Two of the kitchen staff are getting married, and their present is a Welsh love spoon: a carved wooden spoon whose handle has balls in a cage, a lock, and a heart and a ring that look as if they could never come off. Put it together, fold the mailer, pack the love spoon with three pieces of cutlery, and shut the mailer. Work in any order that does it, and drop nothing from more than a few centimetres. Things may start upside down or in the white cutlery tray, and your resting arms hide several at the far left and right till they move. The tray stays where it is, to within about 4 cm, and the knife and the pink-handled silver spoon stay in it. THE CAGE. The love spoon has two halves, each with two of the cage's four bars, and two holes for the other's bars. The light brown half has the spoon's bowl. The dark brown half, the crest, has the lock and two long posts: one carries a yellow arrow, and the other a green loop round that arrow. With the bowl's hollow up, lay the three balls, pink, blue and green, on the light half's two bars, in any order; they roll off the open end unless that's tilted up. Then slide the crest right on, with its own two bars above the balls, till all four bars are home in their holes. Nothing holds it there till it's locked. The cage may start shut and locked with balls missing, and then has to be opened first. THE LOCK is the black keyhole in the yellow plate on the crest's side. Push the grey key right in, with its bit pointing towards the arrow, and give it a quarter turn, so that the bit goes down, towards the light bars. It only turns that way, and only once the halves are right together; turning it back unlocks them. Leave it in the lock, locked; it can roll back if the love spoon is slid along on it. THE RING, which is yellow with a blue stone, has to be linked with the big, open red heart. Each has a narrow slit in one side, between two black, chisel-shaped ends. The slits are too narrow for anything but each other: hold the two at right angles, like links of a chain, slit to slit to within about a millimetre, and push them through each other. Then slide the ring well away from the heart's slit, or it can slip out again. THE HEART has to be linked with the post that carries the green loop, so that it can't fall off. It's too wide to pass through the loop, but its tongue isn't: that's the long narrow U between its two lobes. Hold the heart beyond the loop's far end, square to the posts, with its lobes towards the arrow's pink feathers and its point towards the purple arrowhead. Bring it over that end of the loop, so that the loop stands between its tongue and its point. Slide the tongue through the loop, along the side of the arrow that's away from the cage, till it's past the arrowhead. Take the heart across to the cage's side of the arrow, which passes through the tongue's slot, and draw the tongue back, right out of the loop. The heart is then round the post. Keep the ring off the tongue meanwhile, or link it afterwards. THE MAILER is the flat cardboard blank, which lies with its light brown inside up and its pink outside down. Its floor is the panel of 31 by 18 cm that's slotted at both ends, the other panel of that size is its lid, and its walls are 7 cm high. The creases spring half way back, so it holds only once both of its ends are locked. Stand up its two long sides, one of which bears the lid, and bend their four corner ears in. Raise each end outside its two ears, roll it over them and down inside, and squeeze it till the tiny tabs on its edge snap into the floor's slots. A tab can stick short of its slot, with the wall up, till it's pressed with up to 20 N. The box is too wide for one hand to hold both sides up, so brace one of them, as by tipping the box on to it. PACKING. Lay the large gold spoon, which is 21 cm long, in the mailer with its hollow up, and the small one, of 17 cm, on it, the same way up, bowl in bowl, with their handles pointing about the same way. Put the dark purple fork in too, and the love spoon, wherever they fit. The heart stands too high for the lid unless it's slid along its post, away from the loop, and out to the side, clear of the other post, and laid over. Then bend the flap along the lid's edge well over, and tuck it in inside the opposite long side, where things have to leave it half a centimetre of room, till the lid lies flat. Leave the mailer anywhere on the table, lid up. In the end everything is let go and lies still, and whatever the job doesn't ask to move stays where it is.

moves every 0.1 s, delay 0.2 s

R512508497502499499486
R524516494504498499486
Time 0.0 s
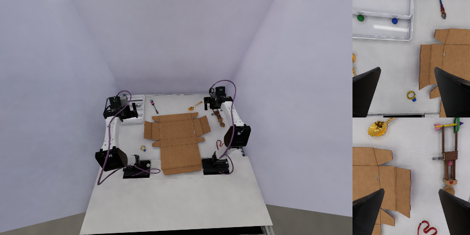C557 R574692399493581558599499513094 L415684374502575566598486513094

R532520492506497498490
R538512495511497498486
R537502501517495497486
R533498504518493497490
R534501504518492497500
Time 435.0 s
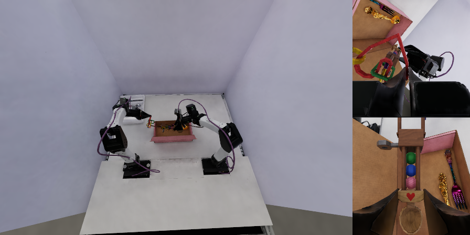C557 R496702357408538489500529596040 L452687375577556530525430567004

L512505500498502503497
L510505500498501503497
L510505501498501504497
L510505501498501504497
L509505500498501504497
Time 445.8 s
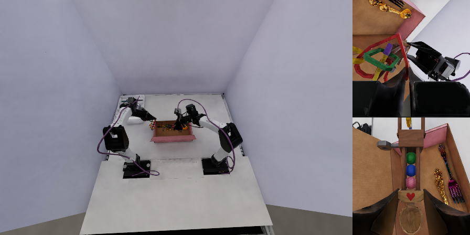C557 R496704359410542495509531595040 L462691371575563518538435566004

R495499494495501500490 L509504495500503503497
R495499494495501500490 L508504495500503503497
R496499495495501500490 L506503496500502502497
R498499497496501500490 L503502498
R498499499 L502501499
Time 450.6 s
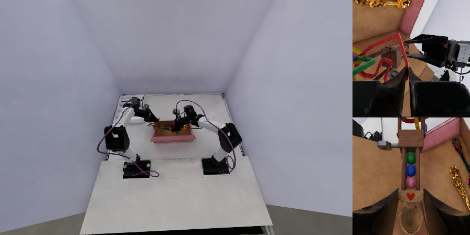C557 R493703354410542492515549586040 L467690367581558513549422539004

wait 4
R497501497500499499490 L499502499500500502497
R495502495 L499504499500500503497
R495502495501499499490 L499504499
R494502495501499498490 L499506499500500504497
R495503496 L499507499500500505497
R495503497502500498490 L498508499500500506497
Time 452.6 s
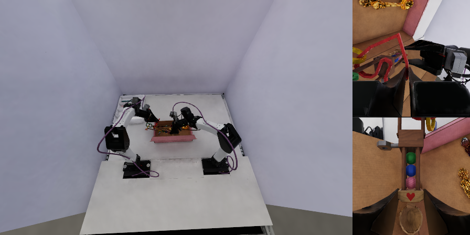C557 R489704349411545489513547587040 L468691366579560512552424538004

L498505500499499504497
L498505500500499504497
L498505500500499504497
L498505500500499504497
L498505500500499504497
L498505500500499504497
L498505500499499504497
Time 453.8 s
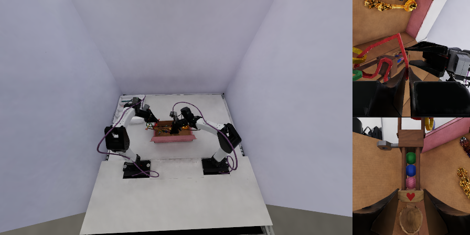C557 R489705349412546490514547587040 L467693366576563513555426538004

R504497502503498498490 L504499499502499500497
R509496504506496496490 L509498498506498501497
R513493506509495494490 L513497498509498501497
R517492508511494493490 L515494500512497501497
R519492508511494492490 L515493505513496500497
R522493509511495491490 L514496508513495500497
R523492508511495491490 L514496509512495500497
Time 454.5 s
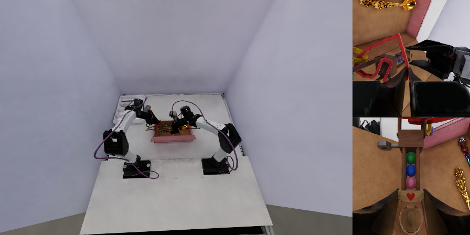C557 R491703350414550489511540591040 L471692363575564517557424533004

R523492507511494491490 L515496510513495501497
R523491506511494491490 L515495510513494501497
R523489506512494491490 L515495509513493501497
R523489506511494491490 L514494510513493500497
R523489505511494491490 L514493511514493500497
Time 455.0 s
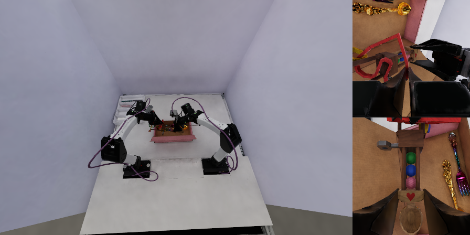C557 R496701353420559490509528596040 L476691361573563526558422525004

R523488505511494492490 L514493512514492500497
R523488504511494492490 L514493512514492501497
R523487504511494492490 L514492512514491500497
R523485504512494492490 L514491513514491500497
R523485504512494491490 L514491514514491500497
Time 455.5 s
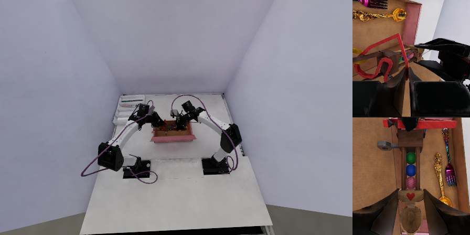C557 R501699355426567492504516599040 L482691360570561536559421518004

R523485503512494491490 L515490514514490500497
R523486503511495491490 L514491514514490499497
R522487503511495491490 L513492514514490498497
R518493502509496490490 L508497514512491496497
R513497502507497490490 L504501515510493494497
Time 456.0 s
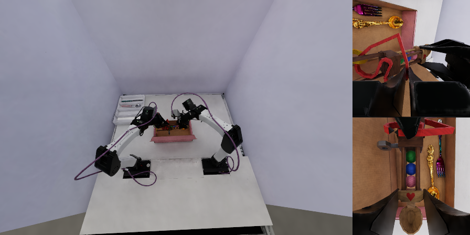C557 R506696357433574496497503600040 L487690359566558547561421511004

R510500500505498491490 L501503515507494493497
R506502500503499493490 L501502514506496492497
R504503500502499494490 L501499512506497492497
R503504500501500494490 L501497512506497491497
R502505500501499494490 L500496512505498491497
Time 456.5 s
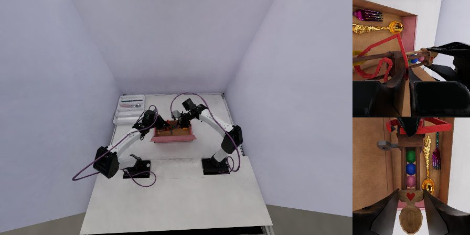C557 R509696358439580500495497600040 L488695359565554553559420510004

R501507499500499494490 L500495512505498491497
R501506499499499495490 L501493511505499492497
R501505498499500496490 L502492510505499494497
R502503498499500497490 L502490510505499495497
R502502498499500497490 L502490510505499495497
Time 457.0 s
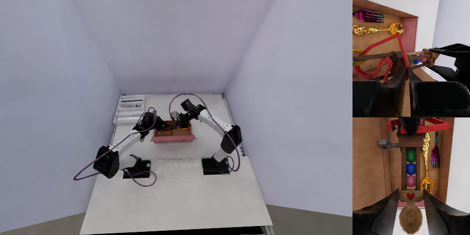C557 R509697358443582501495495600040 L488698360567551554555417510004

R502502499498500498490 L502490510505499495497
R502502498 L501491509504499496497
R502502498 L501492509504499496497
R502502498 L501492509503498496497
R502502498 L501492509503498496497
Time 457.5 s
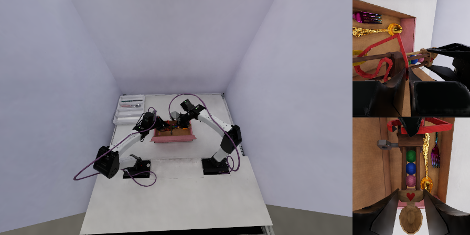C557 R509698358443582502495494600040 L488697360568549555554416508004

R502502498 L500492509503498496497
R502502498 L500492509504498496497
R502501499 L500493509504499497497
L500492509504499497497
L501492509504499496497
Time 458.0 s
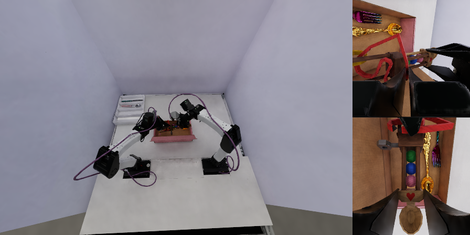C557 R509698358444583501495496600040 L488697360568549555554416509004

L501492509504498496497
L501492509504498496497
L500493509504499497497
L500493509504498497497
L501492509504499497497
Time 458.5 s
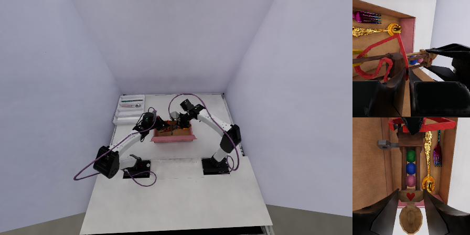C557 R509698358445583500495497600040 L488697360568549555553416509004

L501492509503498497497
L500492509503498497497
L500492509503498497497
L500492509504499497497
L501492509504499497497
L501492509504499497497
L500492509503498497497
R498506500 L499499510504498496497
R497513500 L498505511504497495497
R496519501 L497511511505497494497
R496525501 L498512512505497493497
R495527501 L498513513505497494497
R494527501 L499511514505497495497
R492526501501501503490 L498509514505497497497
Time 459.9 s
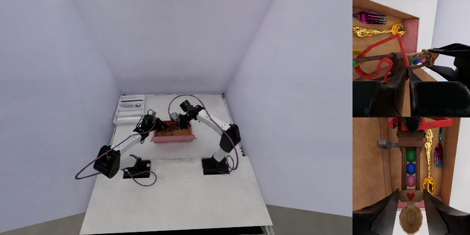C557 R509702358445584499495497600040 L487702360568547556552415509004

R492525501501501504490 L498508514505497498497
R492526500501501505490 L498509514505498500497
R491525500500500506490 L498510513504498501497
R493524500500500509490 L499511513504497504497
R495524500499500510490 L501511513505497505497
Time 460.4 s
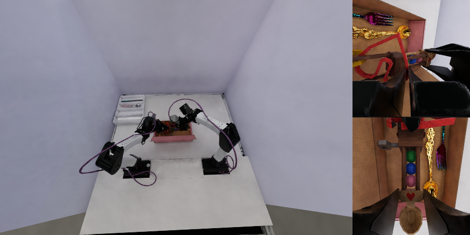C557 R508710359444583500495496600040 L486708361568547556551415510004

R497524499499500512490 L503511513505497507497
R499522501500500512490 L505511512505498508497
R500520502500500513490 L506510512505498509497
R499519503501500513490 L507508513505498509497
R499517504502500512490 L506507515505497509497
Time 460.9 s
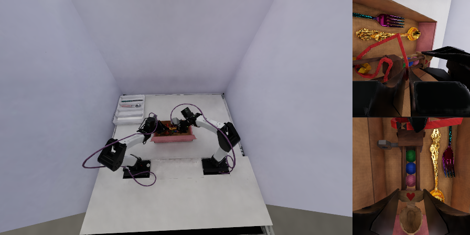C557 R508720358437578498495498600040 L486715361563553557558419511004

R499516502502499511490 L506504516505497508497
R499515501501499509490 L505502517505497506497
R499511500501499507490 L504499516505498504497
R499511499500499505490 L504499515505498502497
R500511498500499504490 L504499514505498501497
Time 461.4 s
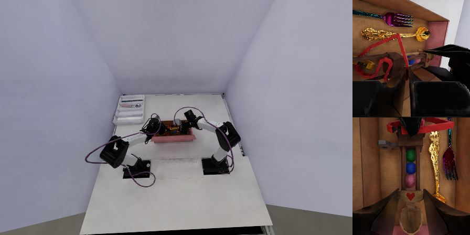C557 R508725359429571499496497600040 L488719361558559556565425512004

R501513497500499503490 L505501514505499501497
R502514497 L506502514505499500497
R502514496 L506502514505499500497
R501512496 L505501512505499500497
R501510494 L504500511504499500497
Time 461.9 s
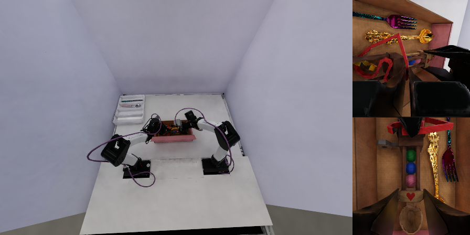C557 R508727360427569500496495600040 L488721362556560557566426512004

R501508495 L504499510504499500497
R502508494 L504499510504500500497
R502508494 L504499510504500500497
R502508494 L504499510504500500497
R502508494 L504499510504499500497
R501508494 L504499510504499500497
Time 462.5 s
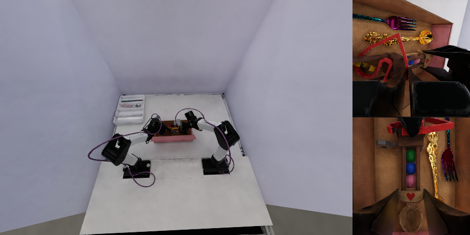C557 R508728360427568500496495600040 L488722362556560558566426512003

R501507494 L503498509503499500497
R501506494 L503498509503499500497
R502505494 L503498509503499500497
R502505494 L503498509503499500497
R502505494 L503498509503499500497
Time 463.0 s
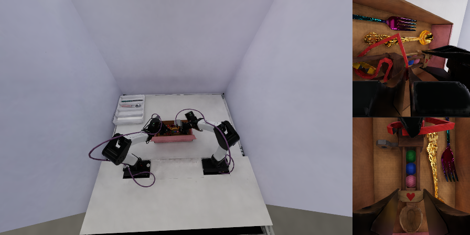C557 R508729360426568501496494600040 L488722363556559558566426511004

R502505494497499500490 L502498509503499500497
R502504494497499500490 L502498509503499500497
R502504494497499499490 L502498509503499500497
R501504494 L502498509503499500497
R501504494 L502498509503499500497
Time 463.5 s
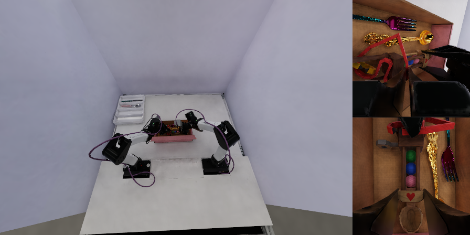C557 R508729360426567501496494600040 L488722363556559558566426511004

R502504494 L502498509503499500497
R502503494 L502497508503499500497
R502503494 L502498508503499500497
R501503494 L502497508503499500497
R501503494 L502498508
R501503493 L502498508
R501503493 L502497508
R501503494 L502497508
R501503493 L501497508
R501503493 L502497508
R501503493 L501497508
R501503493 L501497508
R501503493 L502497508
R501503494 L502497508
R501503494 L502497508
R501503494 L502497508
R501503494 L501497508
R501503494 L501497508
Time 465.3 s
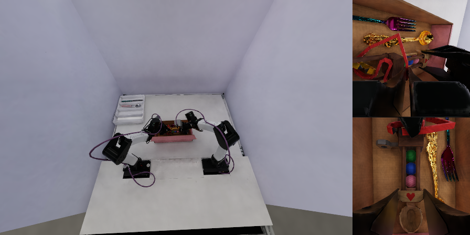C557 R508729361426567501496494600040 L489722363556559558566426511004

R501503494 L501497508
R501503494 L502497508
R501502494 L501497508
R501502495 L501497508
R501501495 L501497508
R501501495 L501497508
R501502495 L501497508
R501502495 L501497508
R501501495 L501497508
R501501496 L501497507502499500514
R500501497 L501498506502499500507
R500501498499500500518 L501498505502499500516
R500499503501501500518 L501496503502500500508
R500496508503502501517 L501495503502500499507
R500495509504502501500 L501495503
R499494509504502501500 L501495503
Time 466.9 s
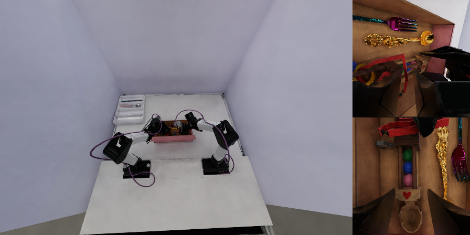C557 R508731357427568496494499600056 L489723363556560558567426511020

R499494510504502501500 L501495504
R499494510505502501500 L501496504
R499494510505502501500 L501496504
R499494511505502502500 L501496504
R499494511505502502500 L501496504
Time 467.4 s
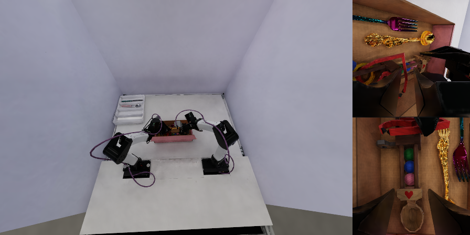C557 R509731357427569495494500600057 L489723363556560558567426511020

R498494511505502502500 L501495504
R499494511505502501500 L501495504
R499494511505502501500 L501496503
R499494511505502501500 L501496503
R498494511505502502500 L501496503
R499494511505502502500 L501496503
R498494511505502502500 L501496503
R498494511505502502500 L501497502
R498494511505502502500 L501497502
R499494511505502502500 L501497501
R498494511505502502500 L501498501
R499494510505502501500 L501498501
R499494509504502501500 L500498501
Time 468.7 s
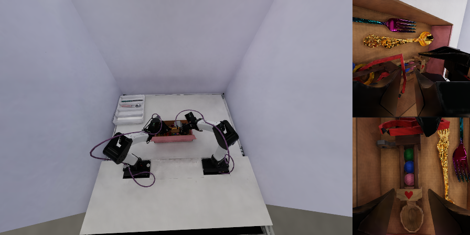C557 R509731357427569496494500600057 L489722363556559558566426510020

R499495509504502501500 L500498501
R499494510504502501500 L500498501
R499495509504502501500 L501498501
R499494509504502501500 L501498501
R503486508504502501500 L495492495
R507477507504502501500 L489487490
R510463509504502501500 L486472490
R511449512505502501500 L484463490
R510432523505503502500 L487454497496500503500
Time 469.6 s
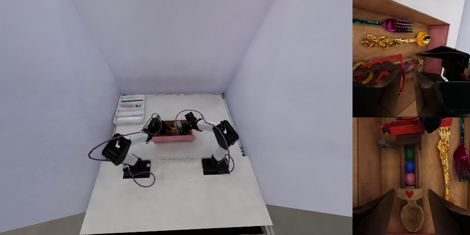C557 R509731356428569495493501600057 L488719363557556560566425508020

R510423528504502502500 L492444504495501503500
R506436524499506503491 L498444499498504506508
R505454517494510503491 L497456487499507510508
R503474508490512503493 L496473476498508513507
R500480510487516503489 L497477471500510517510
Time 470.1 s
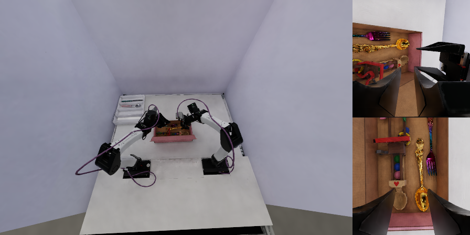C557 R510709365426567500496496600052 L487695367557552564565424503024

R496479517486519505490 L499475469503512519510
R495482518489516505493 L497483475503509516507
R495484520488518505490 L495482475505510517509
R493483522487520506490 L494482474506510519509
R491479526486523507483 L497477471509512521515
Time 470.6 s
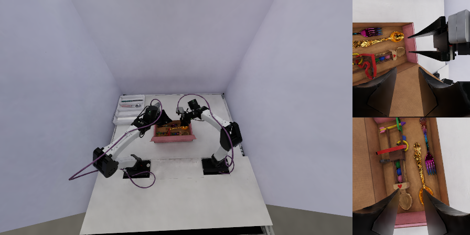C557 R510705367425566501511510599038 L490682360558556559575434489038

R490477530486524508490 L499472470511514522510
R489476531486525508484 L496478471511513523515
R489476532486526508490 L494482472510512524510
R489476532486526508489 L494487474510512525515
R490476534487526508495 L494492475510512526510
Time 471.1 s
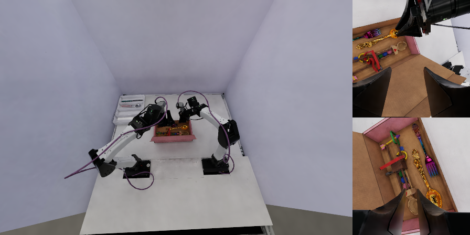C557 R506701372423563505531531590015 L493668351557557558581453466059

R491476535487527507492 L493495476511512527515
R492476536488528507500 L492496477511511526510
R492477537488528506500 L492496478512511526514
R492477538488528506500 L492497479513511525509
R492477539488528506500 L492500479513511525506
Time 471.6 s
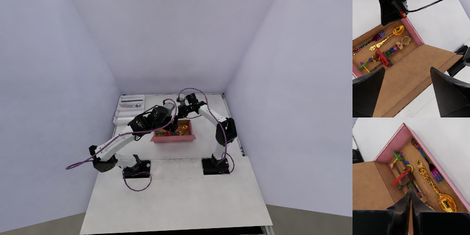C557 R501697378421560511549551571000 L497660341555561557581479445080

R493477538488529506500 L492501480514511525500
R494477537488529506500 L492503481514511525500
R493476538488529506500 L493503482514511525500
R495478535492524505500 L493505482515511525500
R497482530495520504500 L493506483515511524500
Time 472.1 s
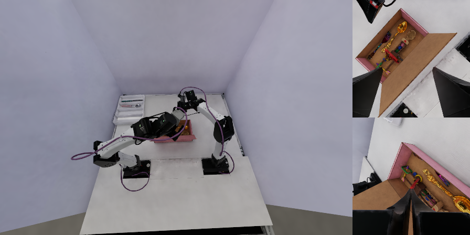C557 R497692385423560519562565544000 L500657331551564557570508429087

R499486524496517502500 L492509483516511524500
R499486522498515502500 L492510484516511524500
R499485523499514502500 L493511484517511523500
R500486522499514502500 L494512485517511523500
R500486522498514502500 L495513485517511523500
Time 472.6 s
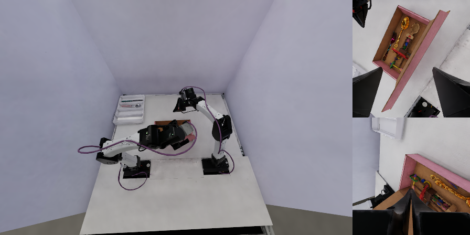C557 R495689390424560525565571525000 L503659321547566558550535421087

R500487522498514501500 L494517486517511523500
R500487522498513501500 L495522486518511524500
R500487521498513501500 L494525486518511524500
R500488519499513501500 L493535489517510523500
R501488518499512501500 L492539493515507520500
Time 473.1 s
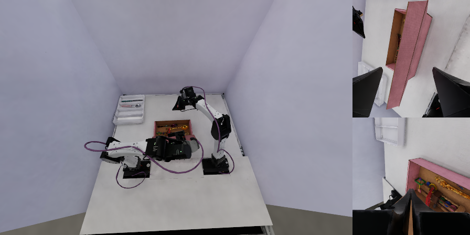C557 R494688393426561528566574514000 L506663312546565561526556421087

R501488517500511501500 L492538498513505516500
R500488516501509501500 L495523501510502509500
R501489515503508500500 L497519503507500505500
R501490514504507500500 L497517504505499503500
R502491514504506499500 L495519505505498503500
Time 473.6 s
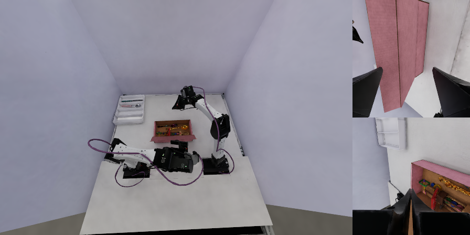C557 R493687394427562530566575505000 L506674308541566563505567426087

R501490513504505500500 L494518504504498503500
R501490513505505500500 L494514504504498502500
R501490513505505500500 L493512504504498502500
R501490513505505500500 L493512504504498502500
R501490513505505500500 L492512504504499502500
